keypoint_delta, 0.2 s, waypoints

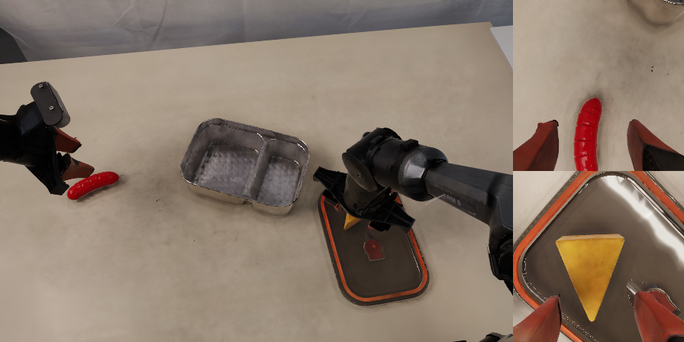R 171 659 305, 11 99 12, 81 -2 -58, 53. L -296 602 377, 44 85 30, 54 2 -84, 49. Camera 717, 0 86 50, 100 0 0

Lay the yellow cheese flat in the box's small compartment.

R504521504494498507501501501 L511479489524481513507491512
